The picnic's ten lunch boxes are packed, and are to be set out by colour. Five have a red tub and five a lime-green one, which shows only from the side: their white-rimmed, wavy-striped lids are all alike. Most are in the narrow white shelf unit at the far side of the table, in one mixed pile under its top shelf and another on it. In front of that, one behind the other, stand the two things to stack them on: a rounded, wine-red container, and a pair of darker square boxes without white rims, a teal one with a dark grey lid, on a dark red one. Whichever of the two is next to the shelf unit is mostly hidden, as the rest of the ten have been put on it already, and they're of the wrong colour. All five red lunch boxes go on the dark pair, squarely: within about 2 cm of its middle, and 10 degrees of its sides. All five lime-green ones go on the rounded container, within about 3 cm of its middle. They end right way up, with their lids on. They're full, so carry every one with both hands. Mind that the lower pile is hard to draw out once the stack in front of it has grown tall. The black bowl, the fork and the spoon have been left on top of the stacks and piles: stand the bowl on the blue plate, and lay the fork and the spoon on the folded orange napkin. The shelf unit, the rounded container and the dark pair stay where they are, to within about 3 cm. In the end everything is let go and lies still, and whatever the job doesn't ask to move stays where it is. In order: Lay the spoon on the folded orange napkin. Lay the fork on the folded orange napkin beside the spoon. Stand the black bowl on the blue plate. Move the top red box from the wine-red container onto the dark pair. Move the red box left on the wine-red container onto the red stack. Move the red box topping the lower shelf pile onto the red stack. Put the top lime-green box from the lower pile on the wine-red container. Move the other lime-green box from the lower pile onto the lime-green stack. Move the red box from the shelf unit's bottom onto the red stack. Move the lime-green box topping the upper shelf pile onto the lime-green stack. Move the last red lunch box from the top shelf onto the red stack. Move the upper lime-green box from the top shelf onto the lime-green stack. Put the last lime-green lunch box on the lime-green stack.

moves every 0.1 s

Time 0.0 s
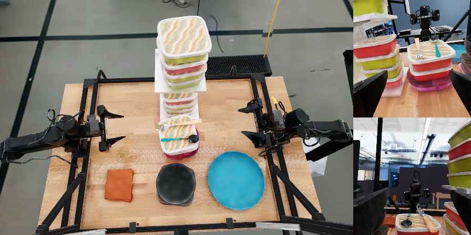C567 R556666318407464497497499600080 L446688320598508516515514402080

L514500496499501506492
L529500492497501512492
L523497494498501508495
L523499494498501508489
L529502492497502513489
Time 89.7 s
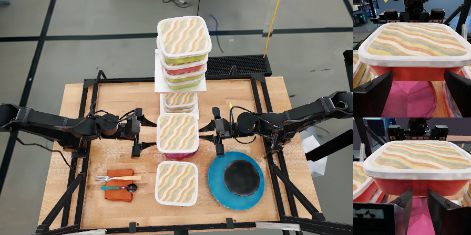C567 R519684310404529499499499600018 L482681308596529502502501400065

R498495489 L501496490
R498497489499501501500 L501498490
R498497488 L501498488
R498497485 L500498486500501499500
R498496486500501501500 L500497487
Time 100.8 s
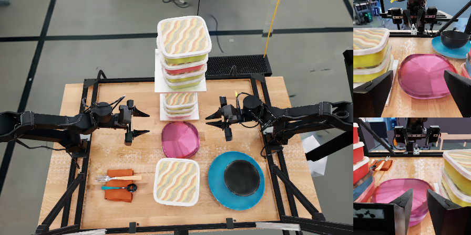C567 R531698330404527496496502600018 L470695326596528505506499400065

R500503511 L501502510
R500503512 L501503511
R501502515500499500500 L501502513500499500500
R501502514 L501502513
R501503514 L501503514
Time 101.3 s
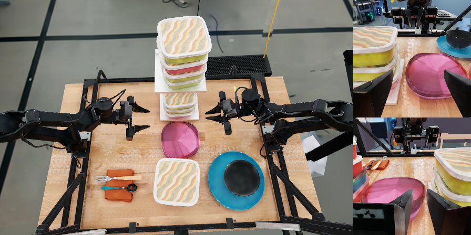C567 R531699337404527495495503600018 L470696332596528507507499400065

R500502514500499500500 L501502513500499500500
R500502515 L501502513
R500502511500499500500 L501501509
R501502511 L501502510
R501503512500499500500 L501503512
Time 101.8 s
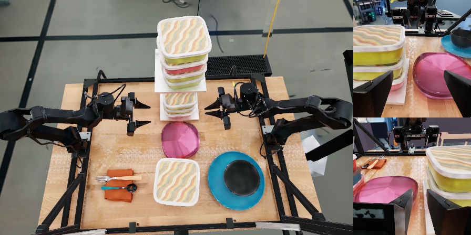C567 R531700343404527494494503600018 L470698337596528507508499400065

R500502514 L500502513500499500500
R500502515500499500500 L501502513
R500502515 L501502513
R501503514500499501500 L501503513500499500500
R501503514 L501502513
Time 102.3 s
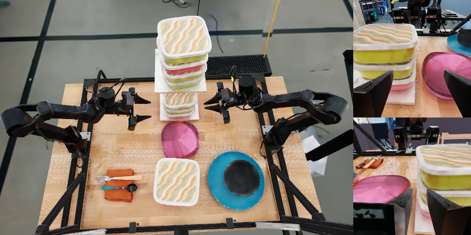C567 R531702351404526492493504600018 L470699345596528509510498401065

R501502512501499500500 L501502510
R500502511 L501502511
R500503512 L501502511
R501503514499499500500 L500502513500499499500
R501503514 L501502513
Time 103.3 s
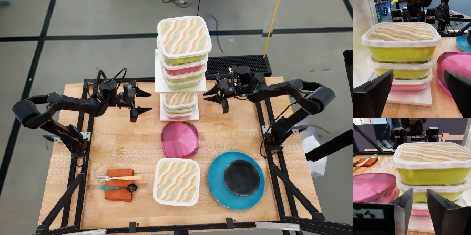C567 R531704363404526490491504599018 L470701355596527511512498401065

R500502508 L500502508
R500501506 L501501507500499500500
R500501506 L501501506
R500502506500499500500 L501500505
R500501506 L500502505
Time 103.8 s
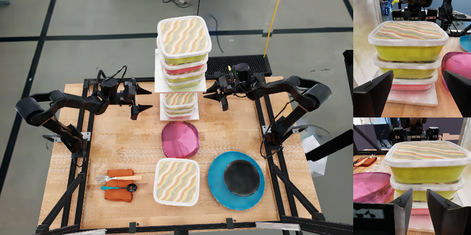C567 R531705367404525489490504599018 L470702358596527512513497401065

R500501505 L500501505
R500501505 L500501504
R500500504 L501500504
R501501505 L501500505
R501502504 L500500504
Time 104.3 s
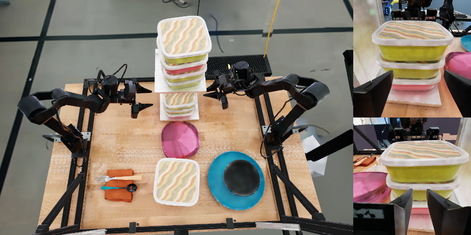C567 R531705369404525489490504599018 L470702360596527511513497401065

R500501504 L500501504
R500501505 L500501504
R500501505 L501500505500499500500
R501501505 L501501504
R500501504 L500501504
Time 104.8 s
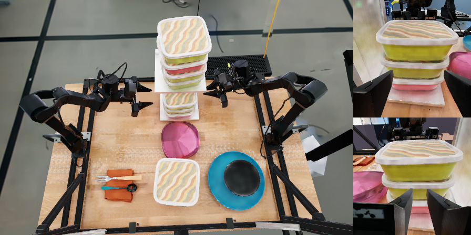C567 R531706371404525489490504599018 L470703362596527512513497401065

L500500502
hold
hold
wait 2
R496500499500499500500 L506500500
R491500498 L512500500
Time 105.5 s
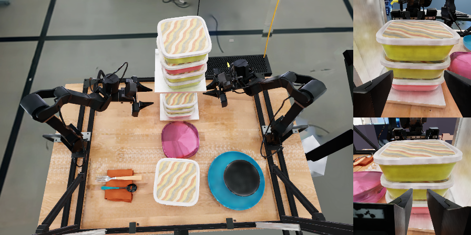C567 R530706371404525488489504599018 L472703362596527512513497401065

R488500498 L515499500500499500500
R488500498 L515499501
R491500499 L511500500
R492500499500499500500 L509500500
R492499499 L509500500
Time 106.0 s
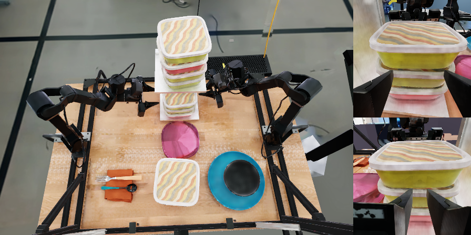C567 R525706370404525488488504599018 L478703363595528513514498401065

R492499499 L510499501
R492500499 L510499500
R493500499 L509499501500499500500
R494500499 L508499501
R494499499 L507499500
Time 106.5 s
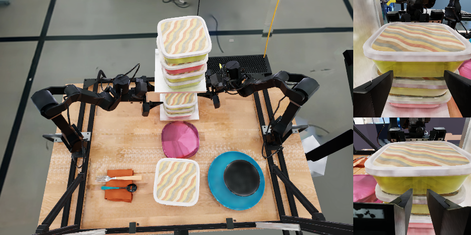C567 R522706370404526487488504599018 L482703363595528514515498401065

R496500499 L505500500
R496499499 L504498501
R496498499 L504498500
R496498498 L503496500
R498491498 L502489499
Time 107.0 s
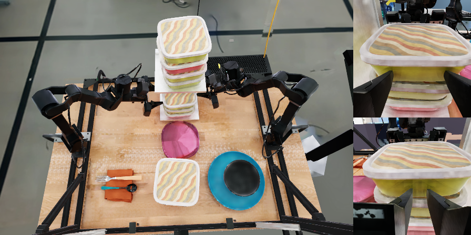C567 R521706370404526488488504599018 L483703363595528514515498401065

R499483499 L501482500
R499486499 L502485500
R498494499 L502494500
R498498499 L502497500
R498497499 L501497500
R498497499 L501497500
R499498499 L502497499
R499498499 L502497499
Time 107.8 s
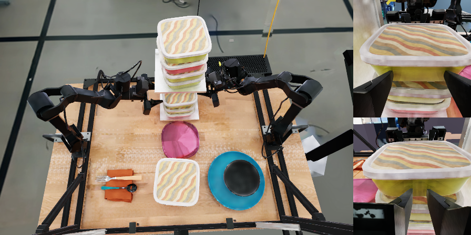C567 R521702370404527488489505599018 L484699363595529514516498401065

R498498498 L501497500
R498498498 L501497499
R498498498 L502497499
R499498498 L502498499
R499499498 L502497500
R498498493 L502497494
R498497487 L501496489
R499497484 L501498486
R498496483 L501497486501502499500
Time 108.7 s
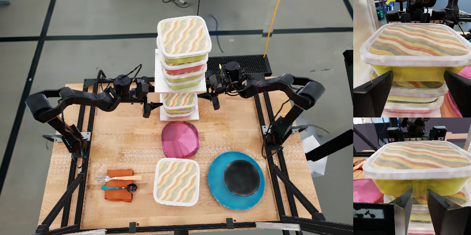C567 R521702366404527488489505599018 L484699360595529514515498401065

R498496484501500501500 L501498486
R499497484 L501498486
R499497484500501500500 L502498485
R498496484 L501498486500501499500
R498497484 L501498487
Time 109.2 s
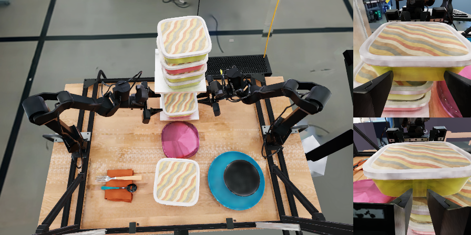C567 R521702358404528490491505599018 L484700352595529512513498401065

R499497484501500501500 L501498487500502499500
R499497484 L501497486
R498496484501501501500 L501497486
R498496488 L501497490
R499497488 L501497490
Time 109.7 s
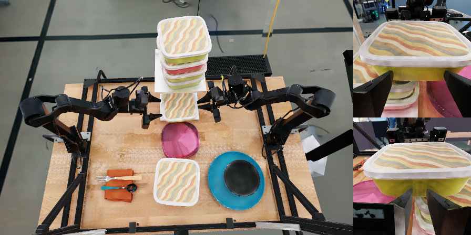C567 R521702351404528491492504600018 L484700346595529511512498401065

R499496486 L502497488501501499500
R499497484500501501500 L502497486
R498497484 L501497486500501499500
R498496484 L501497486
R499495485 L501497486500502499500
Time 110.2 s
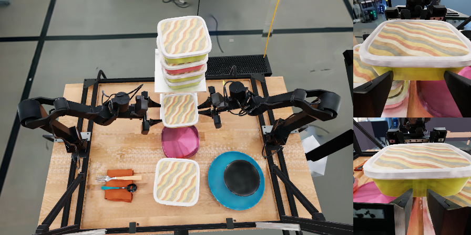C567 R521702345404528492493504600018 L484700340595529509510498401065

R499495485501501501500 L501498486
R499496489 L502497490
R499497489 L501498490
R499496487 L501497488501501499500
R498497484500501501500 L501497486
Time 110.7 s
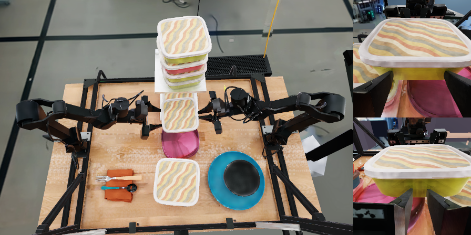C567 R522701338404528494494503600018 L484700334595529508509499400065

R498497484 L501498486500502499500
R499496485 L502497487
R499496485501501501500 L502497487
R499497486 L502497487
R498499486 L501499488
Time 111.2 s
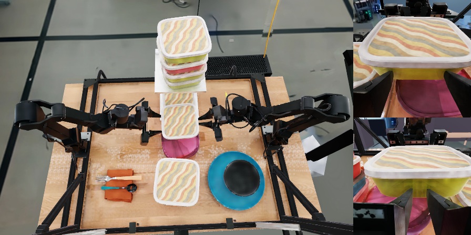C567 R522701330404529496496502600018 L485701327595530506507499400065

R499501487 L501501488500501499500
R499504486500501501500 L502503487
R499504486 L502504488
R499503489 L502503489500501499500
R498505492 L501505493
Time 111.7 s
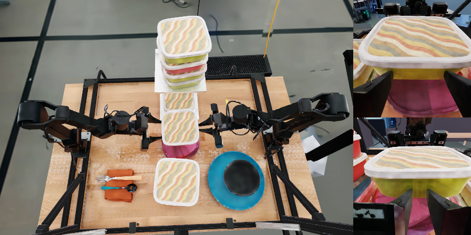C567 R522703325404529497497501600018 L485704322595530505506500400065

R498509493 L502508494
R499510494 L502510494
R499509494500501501500 L502509495500501498500
R498507494 L502507495
R499507495 L502506496
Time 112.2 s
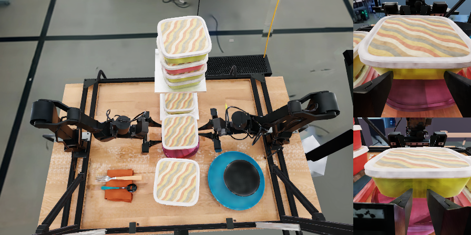C567 R522709321404528498498501600018 L485710319596529504505500400065

R499506496 L502505496
R498505496 L502504497
R498503497 L501503498
R499504498 L502502498
R499503499 L502502498
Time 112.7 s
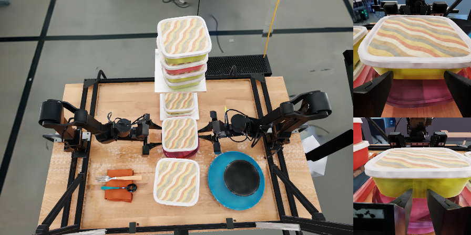C567 R522712320404528498498501600018 L485713317596529504504500400065

R499503499 L502502500
R499503499 L501502500
R500503499 L501502500
R499503500 L502502499
R499503499 L501502499
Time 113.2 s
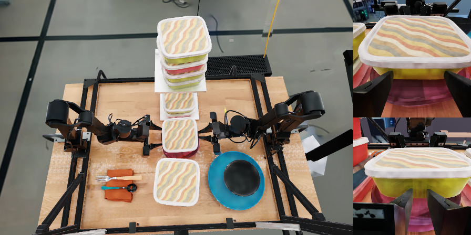C567 R522714320404528498498500600018 L485716317596529504504500400065

R499503499 L501502500
R499503499 L501502500
R500504499 L501502499
R500504499 L502502499
R500503500 L501503500
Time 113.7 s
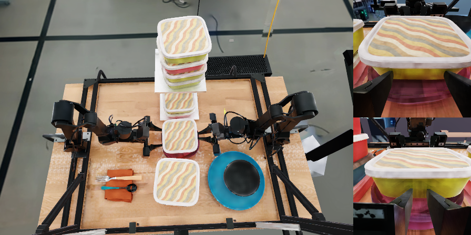C567 R522717319404528498498500600018 L485718317596529504504500400065

R500504500 L501502500
R500503499 L501502500
hold
L501498500
L501498500
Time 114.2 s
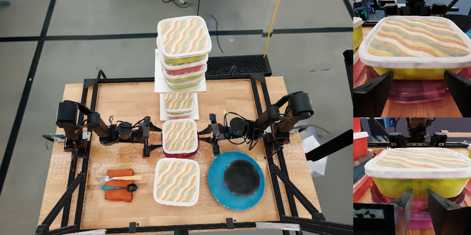C567 R522718319404528498498500600018 L485719317596528504504500400065

hold
L501498500
L501498499
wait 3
L501498500
hold
hold
R502503500 L498502501
R505506500 L496505500
R510503500 L490502501
R514500500 L486500501
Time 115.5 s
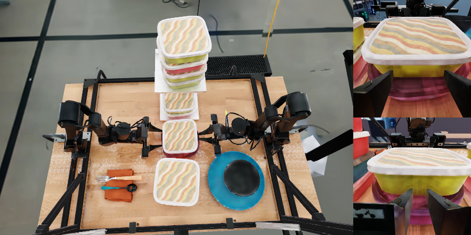C567 R524718319404527498498500600018 L483719317596527504504500400065

R516498500 L484499501
R516497500 L485497500
R511498500 L489499500
R509500503 L491499504
R510499507 L490498507
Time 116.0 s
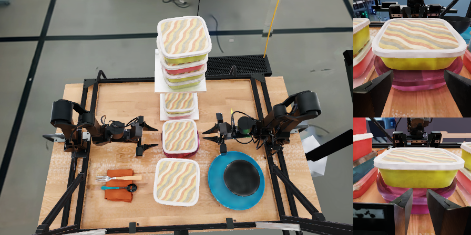C567 R530716320404527498498501600018 L477717317596527504505499400065

R513499509 L487498509
R509500507 L490500506
R505500509 L495500508
R503501512 L498500511
R502501514500499499500 L498500513500499501500
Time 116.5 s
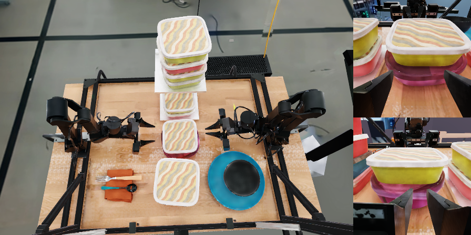C567 R533716326404527498498502600018 L474716322596527504505499400065

R502502515 L498499513
R501501514 L498500513
R501501514500499500500 L498500513
R501501508 L499500508
R501501509 L499500509500499500500
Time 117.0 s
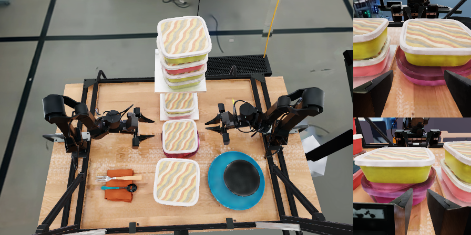C567 R533716332404527496497502600018 L473716328596528505506499400065

R501501511500499500500 L499501510
R501502515 L499501513
R500502514 L499501513500499501500
R500501515500499499500 L499501513
R501501515 L499500513
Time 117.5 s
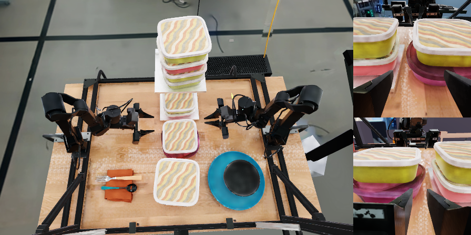C567 R533716339404527495496503600018 L472716334596528507508498400065

R501502514500498500500 L499499512
R501501510 L499500509
R500501510 L499501509500499500500
R500502512 L499500511
R500502515 L499500514
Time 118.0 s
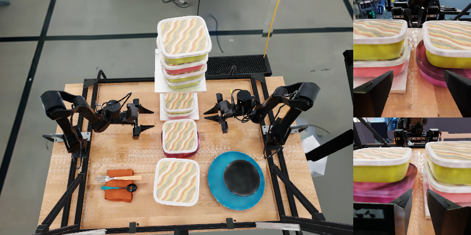C567 R532716344404526494494503600018 L472715339596527508509498400065

R501501514500499499500 L499500513500499500500
R501501514 L499500513
R500502513500498500500 L499500513
R500501514 L499501513
R501501510 L499501510500499501500
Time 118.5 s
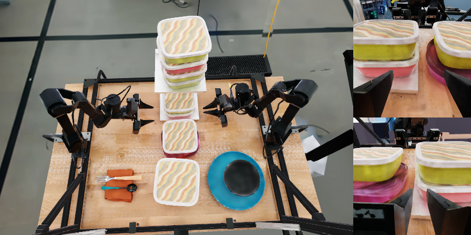C567 R532717352404525492493503600018 L471715346596527509510498401065

R501502511 L499501510
R500502512 L499500511
R500501515500499499500 L499500513
R501501513 L499501512500499500500
R501502512 L500500512
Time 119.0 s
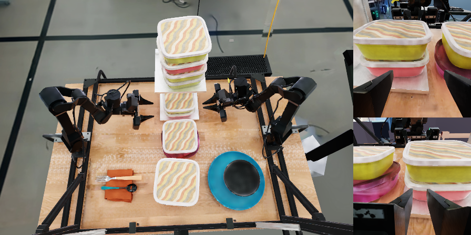C567 R532717359404526491492503600018 L471715352596527510511498401065

R501501511499499500500 L499501511
R500501511 L499501510
R500501509 L499501508
R500501508 L500500507500499501500
R501501507 L500501507
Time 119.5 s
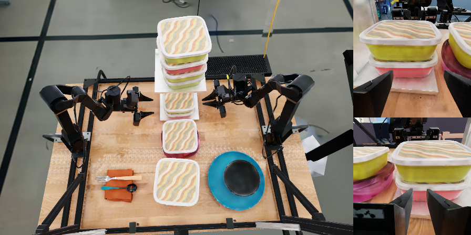C567 R531717363404526490491504600018 L471715356596527511512498401065

R501501507 L499501507
R500501506500499500500 L499501506
R500501505 L500500505
R501501504 L499501505
R500501504 L499501504
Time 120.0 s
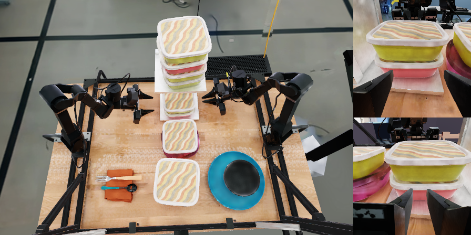C567 R531718367404525490490504599018 L471715359596527511512498401065

R500501504 L499501504
R500501504 L500501504
R501501504 L500501504500499500500
R500501503 L499501503
R500501503 L499500504
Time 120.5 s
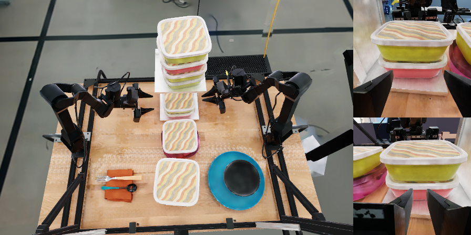C567 R531718369404525490490504599018 L470715361596527512513498401065

R501501504500499500500 L500501504
R501501504 L500501504
R500501504 L499501504
R500501503 L499501503
hold
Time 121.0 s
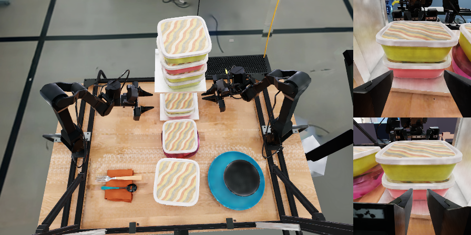C567 R531718371404525489489504599018 L470714363595527512513498401065

hold
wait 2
R495501499 L506501500
R490501498 L512501500
R487500498500501500500 L515500502500501500500
R487500498 L515501502499502500500
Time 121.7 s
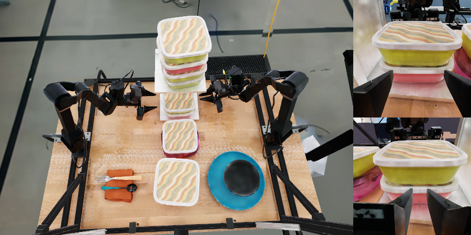C567 R528718370404525489489504599018 L474715363595527512513499401065

R492500499500502500500 L510500501
R492500498 L510500501
R490501498 L512500502
R487501498500502500500 L515500502500501500500
R487500499 L515500501
